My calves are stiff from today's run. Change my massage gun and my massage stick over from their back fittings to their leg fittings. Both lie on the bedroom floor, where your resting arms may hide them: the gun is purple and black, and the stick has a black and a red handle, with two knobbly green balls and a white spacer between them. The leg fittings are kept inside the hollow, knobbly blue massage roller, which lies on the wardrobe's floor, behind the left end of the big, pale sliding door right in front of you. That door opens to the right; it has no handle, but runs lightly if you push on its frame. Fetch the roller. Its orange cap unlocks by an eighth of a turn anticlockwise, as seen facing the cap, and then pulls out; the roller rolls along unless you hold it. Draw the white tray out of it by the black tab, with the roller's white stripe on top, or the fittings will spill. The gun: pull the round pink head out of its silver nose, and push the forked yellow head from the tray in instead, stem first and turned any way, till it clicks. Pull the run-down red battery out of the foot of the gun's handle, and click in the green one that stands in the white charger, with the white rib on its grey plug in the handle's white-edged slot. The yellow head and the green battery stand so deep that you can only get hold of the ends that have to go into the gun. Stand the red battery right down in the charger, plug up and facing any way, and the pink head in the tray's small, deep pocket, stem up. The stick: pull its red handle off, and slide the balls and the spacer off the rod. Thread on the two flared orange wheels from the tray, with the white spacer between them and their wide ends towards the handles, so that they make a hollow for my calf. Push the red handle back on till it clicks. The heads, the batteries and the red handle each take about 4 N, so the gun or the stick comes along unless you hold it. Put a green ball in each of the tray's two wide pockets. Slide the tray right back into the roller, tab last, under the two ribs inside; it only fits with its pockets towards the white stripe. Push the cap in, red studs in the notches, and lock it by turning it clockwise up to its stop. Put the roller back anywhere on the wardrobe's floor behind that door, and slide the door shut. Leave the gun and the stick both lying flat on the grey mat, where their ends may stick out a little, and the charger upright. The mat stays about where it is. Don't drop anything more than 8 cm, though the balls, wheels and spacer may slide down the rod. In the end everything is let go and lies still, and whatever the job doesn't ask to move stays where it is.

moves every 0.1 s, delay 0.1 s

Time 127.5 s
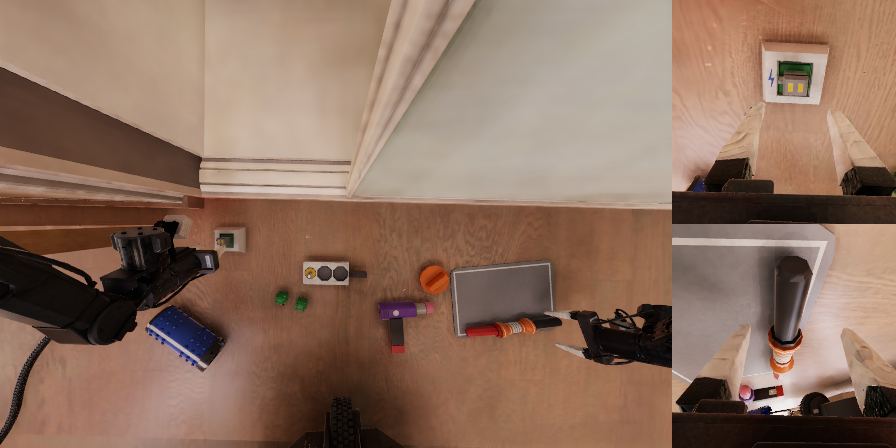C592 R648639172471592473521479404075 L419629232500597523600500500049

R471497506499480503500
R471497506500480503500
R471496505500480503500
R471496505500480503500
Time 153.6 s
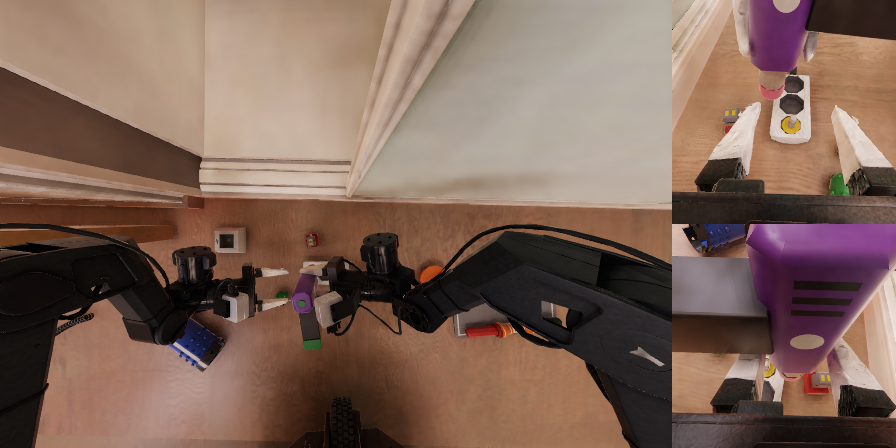C592 R479611216408539493487487598044 L470616212594534500500501400056

R493490490493500502490
R493490490493500502490
R493490490494500502490
R493490490494500502490
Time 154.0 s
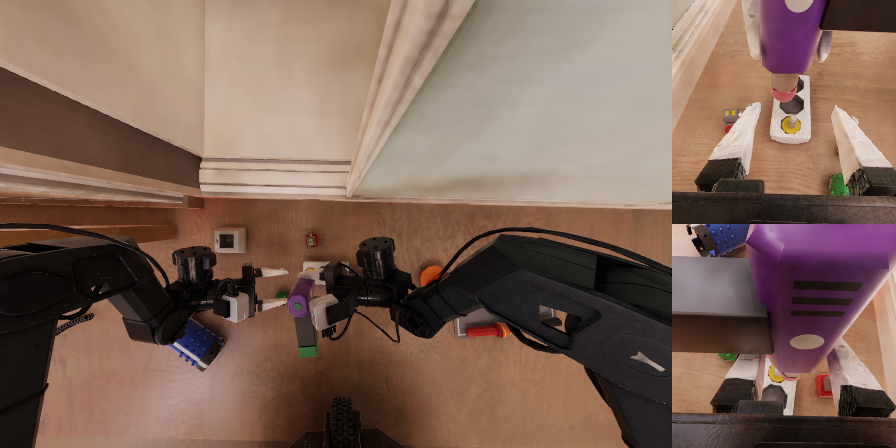C592 R478610214409540492489493599044 L470616212594534500500501400056

R493491490494500503490
R494491493496499503490
R495491495497499503490
R496491496498499503490
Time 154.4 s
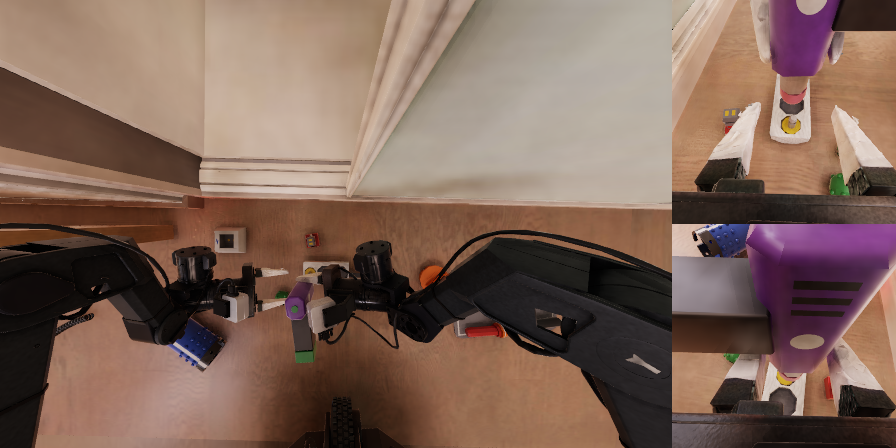C592 R477610211409541491489498599044 L470616212594534500500501400056

R496491497498499503490
R496491498498499503490
R496491497498499503490
R497492499499500503490
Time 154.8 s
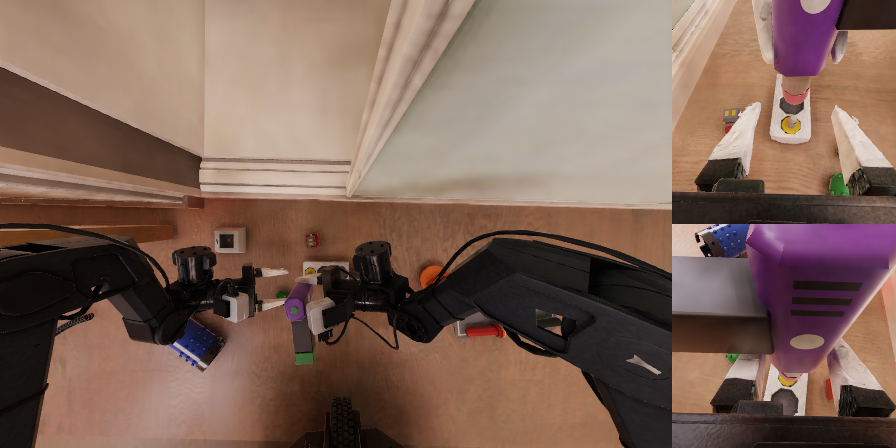C592 R477610211409540490489499599044 L470616212594534500500501400056

R498495500
R499498500
hold
hold
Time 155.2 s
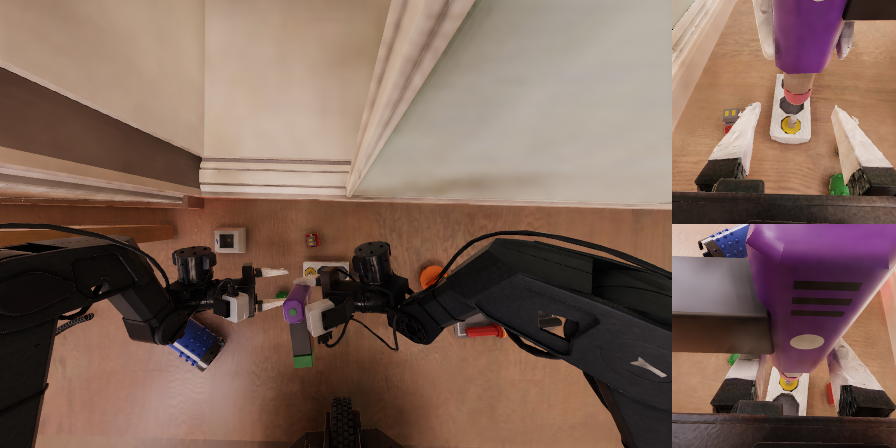C592 R476608211408538490489499599044 L470616212594534500500501400056

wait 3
L508504499499500502500
L516508499498500503500
L523509498
L523509499500501500500
L523510499
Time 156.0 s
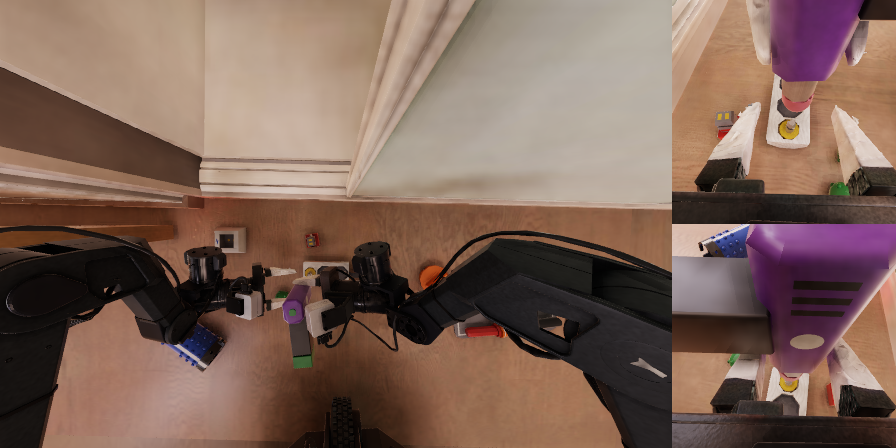C592 R476608211408538490489499599044 L475619211593537500500499400056

L524509500
L516506500500500500460
L507502499500500500460
L502500500500500499460
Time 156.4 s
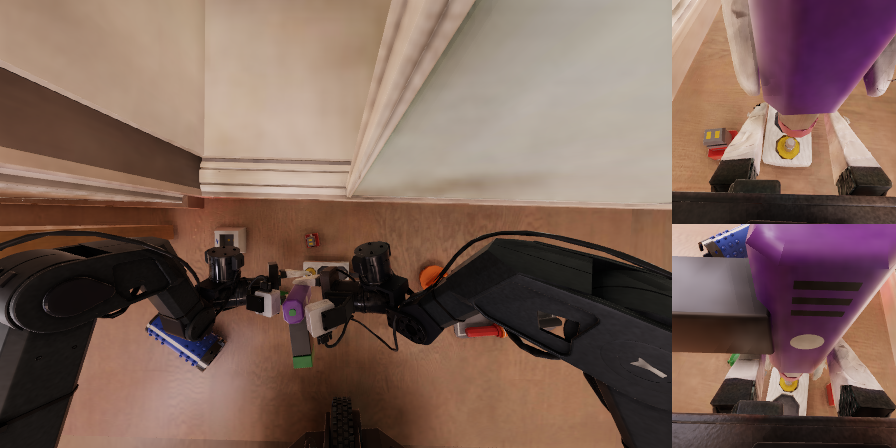C592 R476608211408538490489499599044 L481622211593537500500499400044

L501500501500500500471
L501501500500500500471
L501500501500500500471
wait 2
L500504501
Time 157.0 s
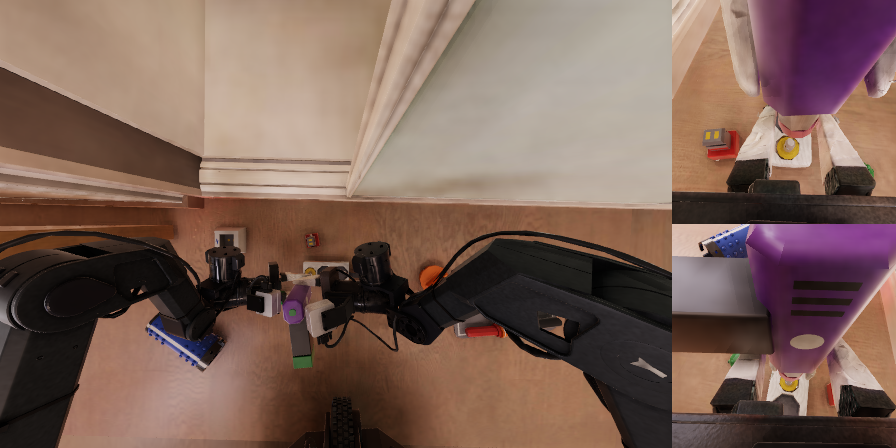C592 R476608210408538490489499599044 L481622211593537500500499400029

L500508501
L500513500
R499498499 L499517499
R499498499 L498521498
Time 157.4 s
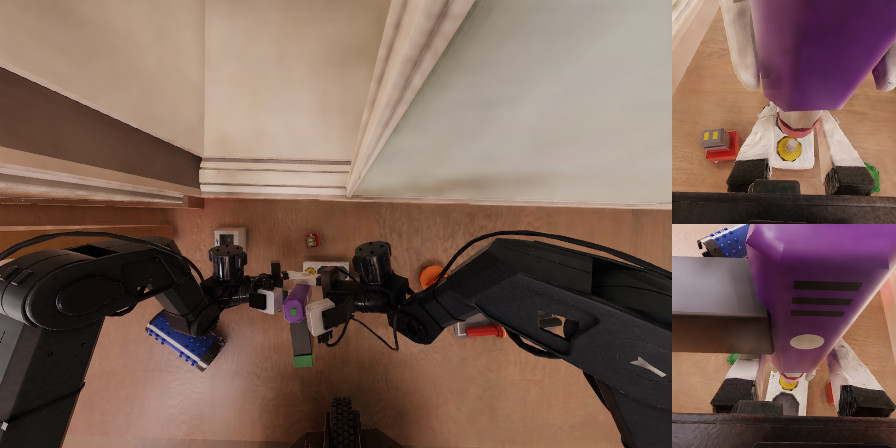C592 R477608211408538490489499599044 L482624211593537500500499400029

L499521499
L490512510495499498490
R502502501 L480502520489497495490
R502502501 L481499521492497497490
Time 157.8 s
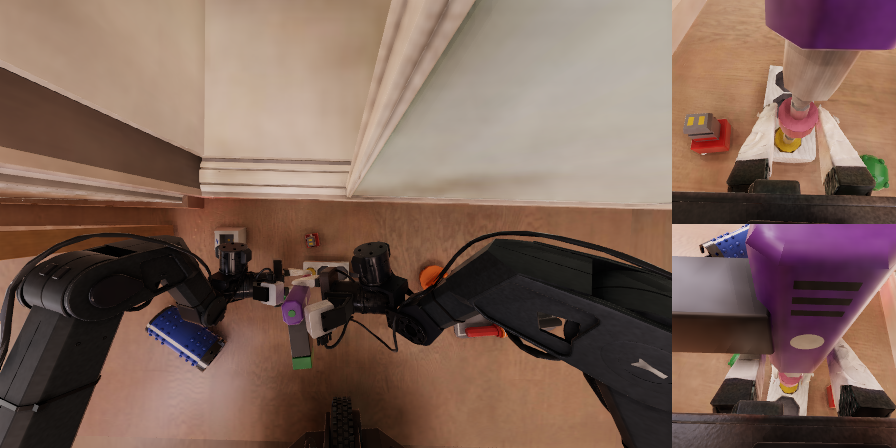C592 R476607210408537490489499599044 L480631212594535497500492400029

R501501501 L482505526493496498490
R501501501 L482512525488495496490
L486511519493497498490
R501511500500499499490 L488518514494497499490
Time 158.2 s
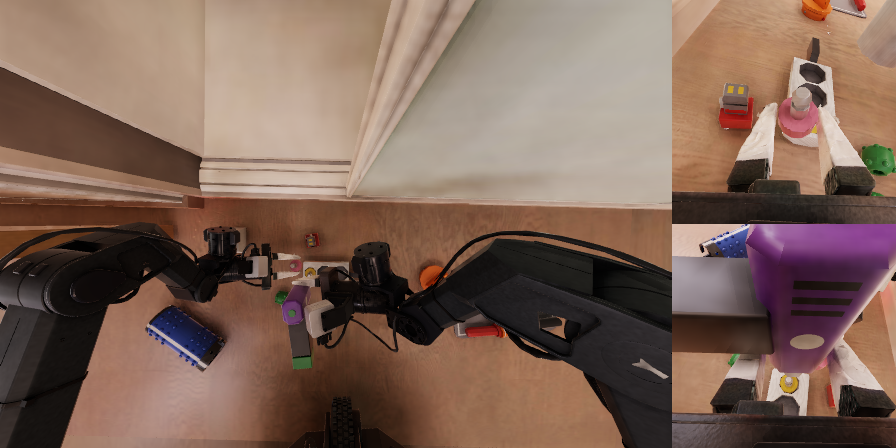C592 R476608210408538490489499599044 L472632221595531499506479402029

R500519499501499498490 L492520510490497497490
R499521498 L490523512492497498490
R499521495500498498490 L493515505496498499490
R498519496 L497506500
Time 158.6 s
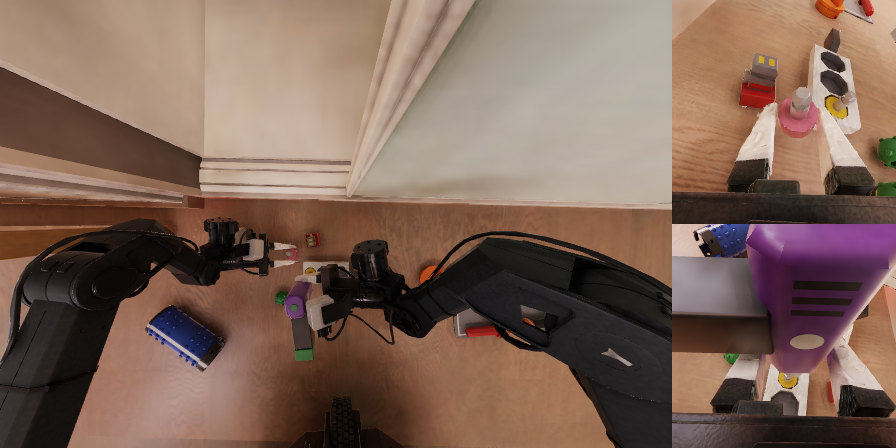C592 R476613211409540489488498599044 L469639226596528499509469405029

R499517498 L500501498
R499513498
R499511497
R499510497
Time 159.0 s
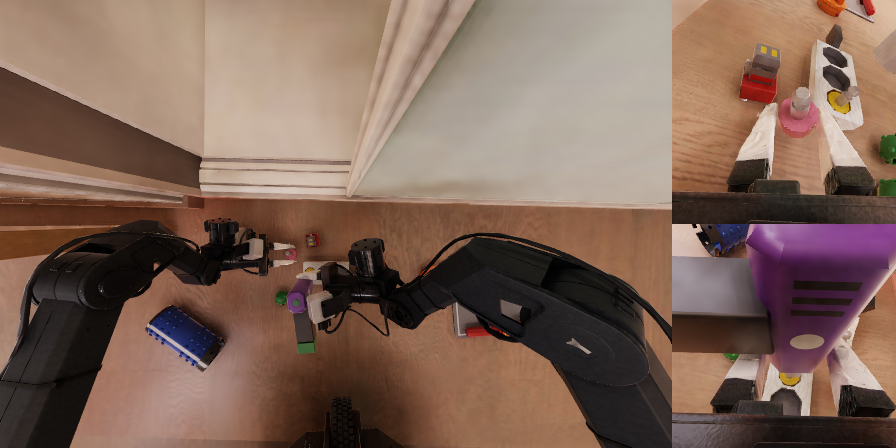C592 R476618211409540489487499599044 L469640226596528500509468406029

R499507497
R499507497
R499506498
R499508498
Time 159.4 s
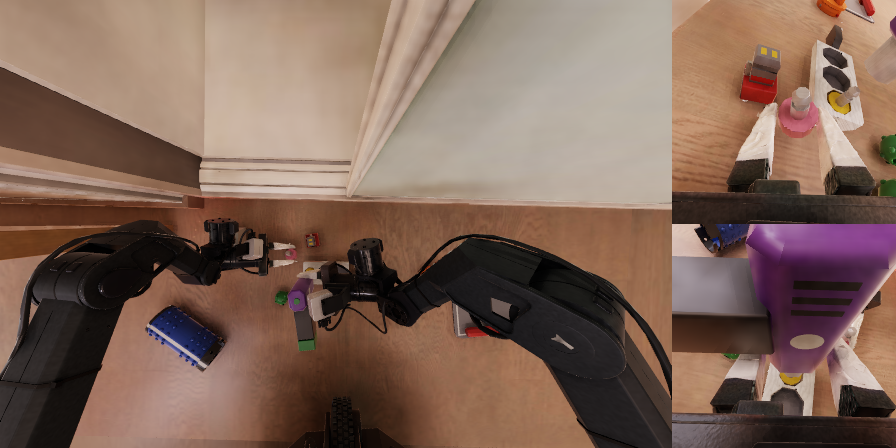C592 R476621210409540489487499599044 L469640226596528500509468406029

R499507498
R499505497
R499502497
R500501498
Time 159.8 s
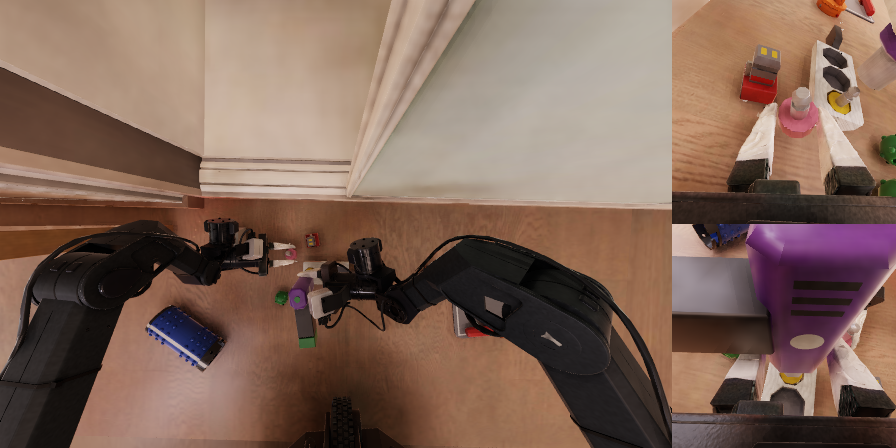C592 R476623210409540489487499599044 L469640226596528500509468406029

hold
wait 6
R500502500
R500505500500501502490
R500507500500501503490
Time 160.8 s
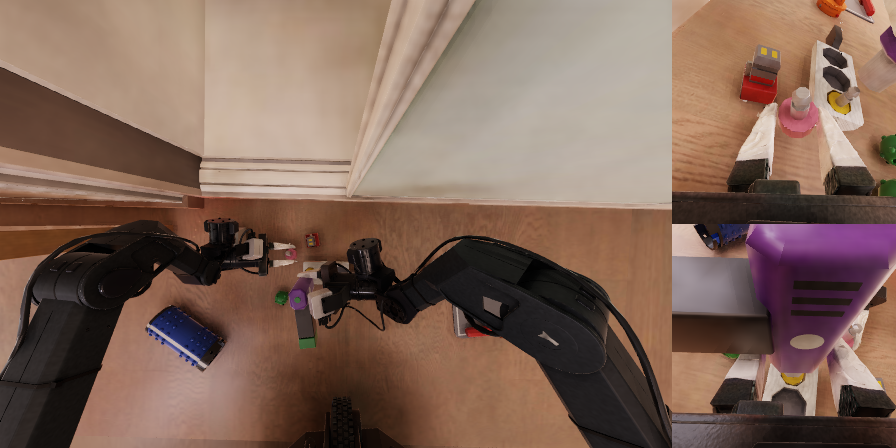C592 R476623210409539488487499599044 L469640226596528500509468406029

R500508500500501502490
R500505501
hold
hold
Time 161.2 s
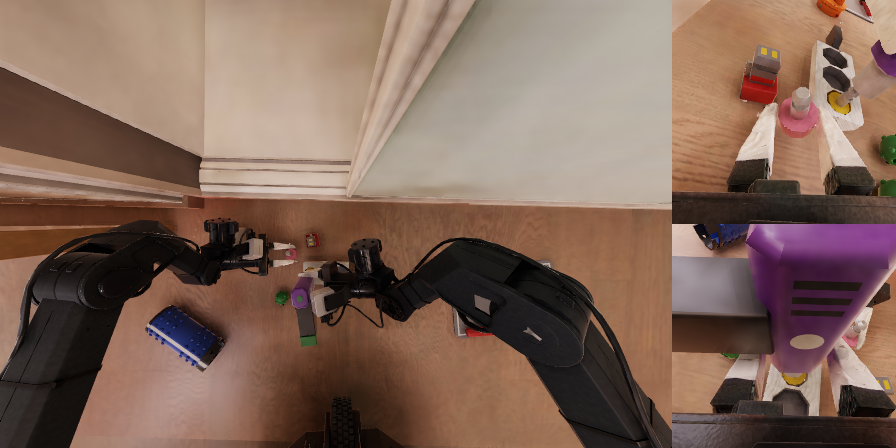C592 R476625209408537489487499599044 L469640226596528500509468406029

hold
hold
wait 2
R501500501500501501490
R501500502
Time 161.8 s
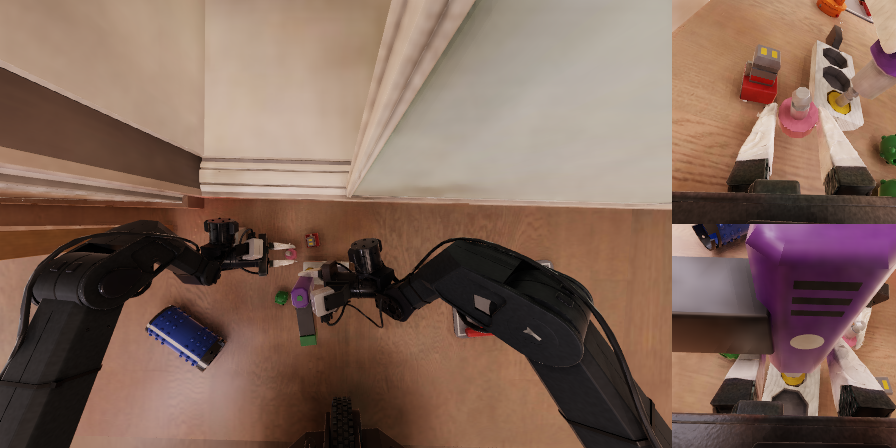C592 R476625210408537489488498599044 L469640226596528500509468406029

R502501501
hold
hold
hold
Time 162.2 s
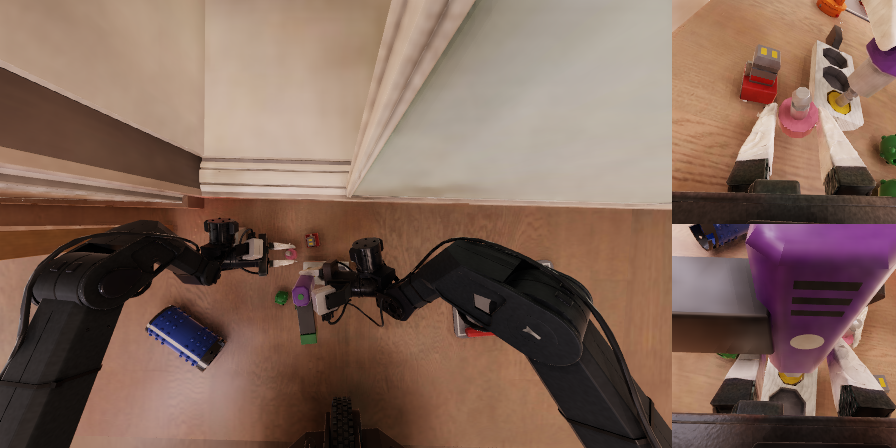C592 R476625211407537490488498599044 L469640226596528500509468406029

R500503499501500501490
R500505499
R501508498
R500508500
R500508501
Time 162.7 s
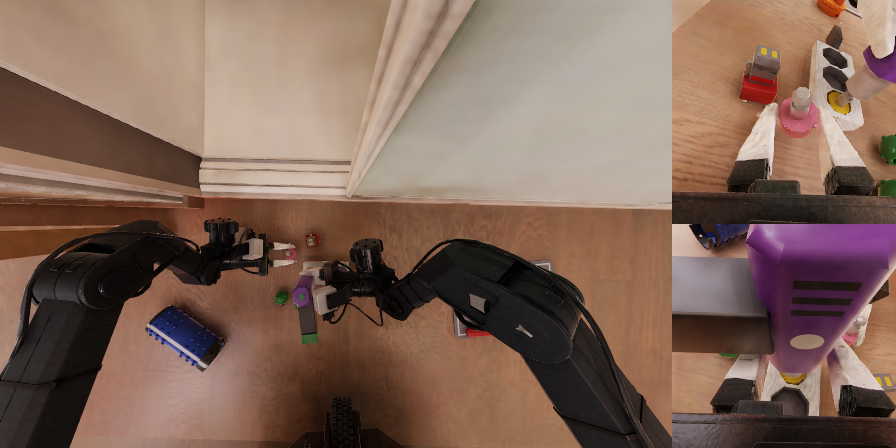C592 R476627210407536490489498599044 L469640226596528500509468406029

R500508502
R500509501
R500510500
R500510499
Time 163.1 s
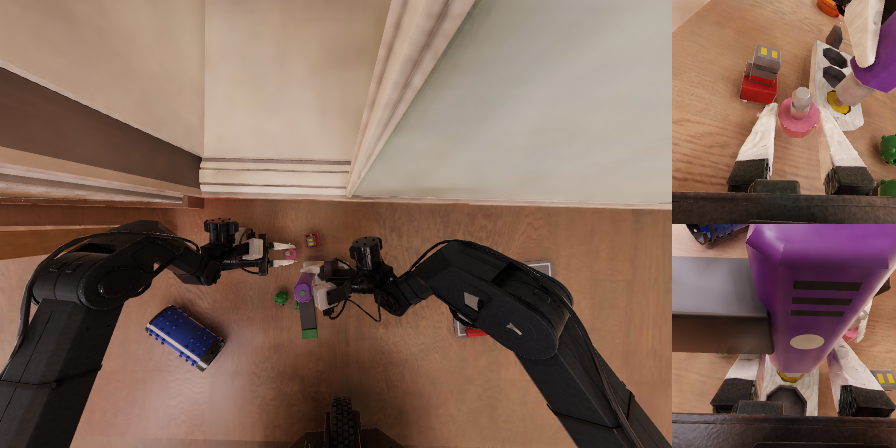C592 R476630211407536491489497599044 L469640226596528500509468406029

R500510499
R500509499
R501508500
R502507500
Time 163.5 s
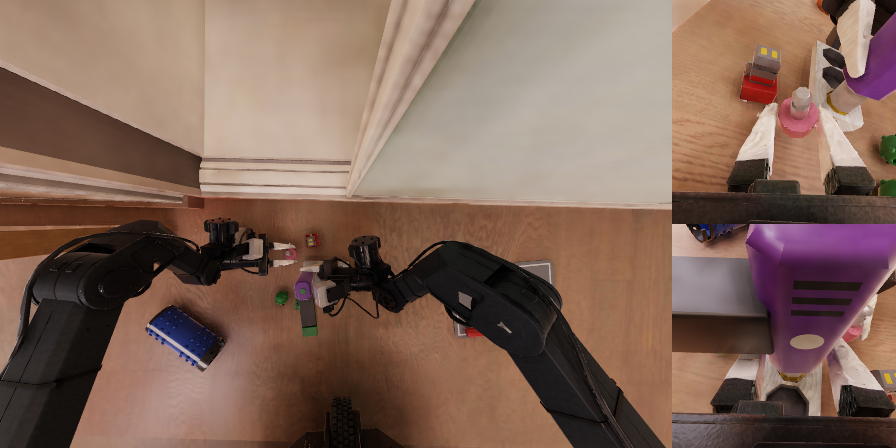C592 R476632211407535490489498599044 L469640226596528500509468406029

R501507499
R501509500
R502509501
R502509501
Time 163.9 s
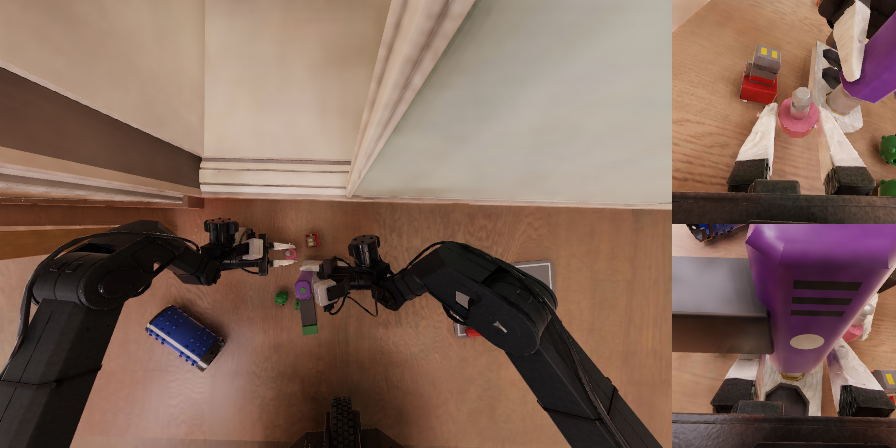C592 R476633211406533490488497599044 L469640226596528500509468406029

R503508500
R503508500
R504508500501501497490
R504508500501501497490
R503507500
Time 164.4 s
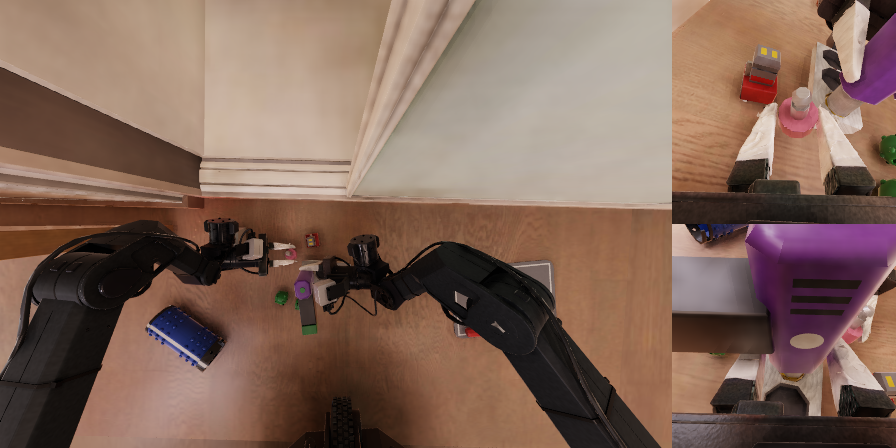C592 R475633211406533490488497599044 L469640226596528500509468406029

R503507500
R503507500
R503507500
R503507500
R503507500
R503507500
R503507500
R503507500
R503507500
R503498500
R503490500
R503482501
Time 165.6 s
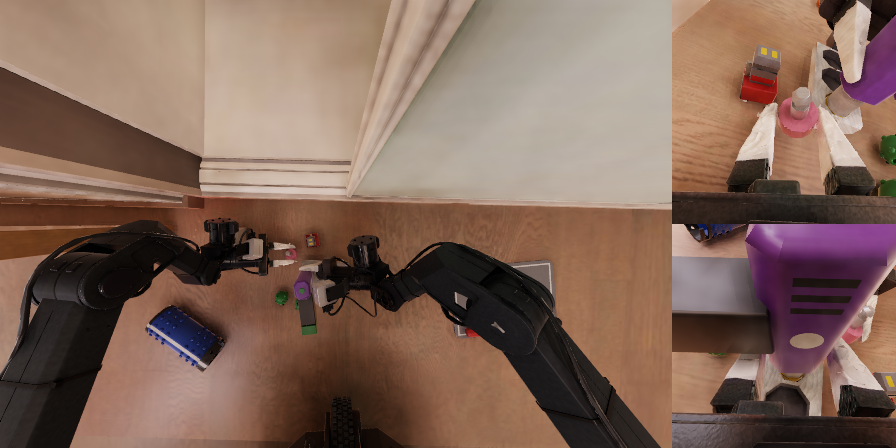C592 R475633211407535491489496599044 L469640226596528500509468406029

R501476502
R497470503
R496468503
R497477503
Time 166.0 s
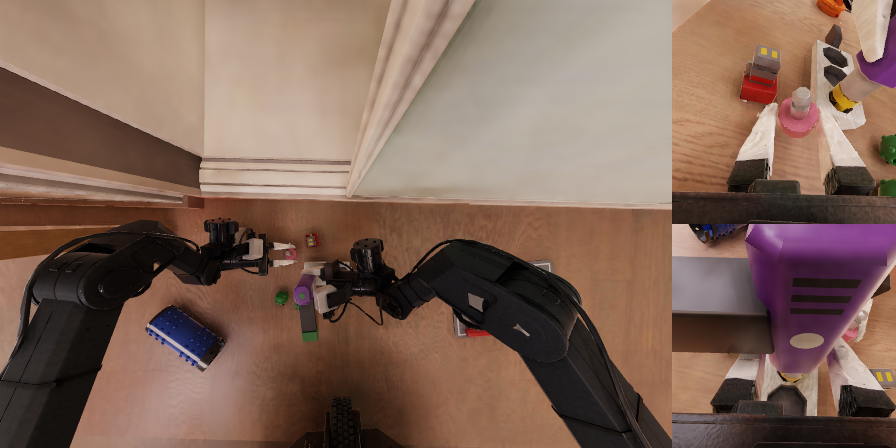C592 R477627210408537491489497599044 L469640226596528500509468406029

R497487503
R498493502
R498495501
R498495501
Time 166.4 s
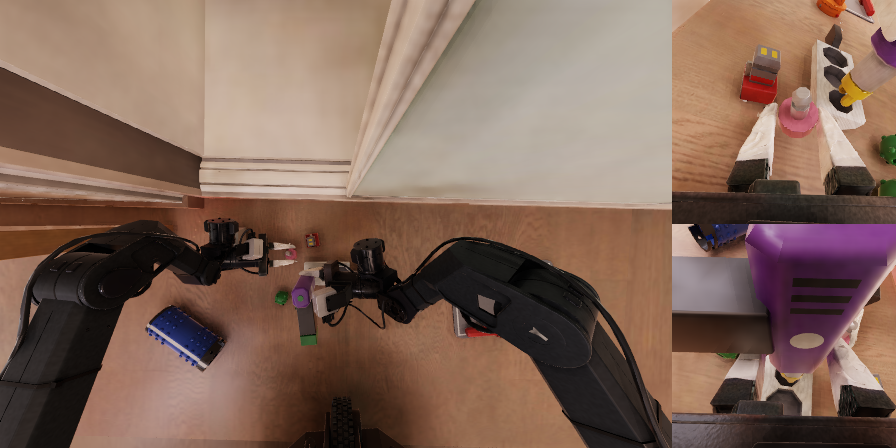C592 R477624211407537491489497599044 L469640226596528500509468406029

R498495501
R498495501
R498496500
R499498500
hold
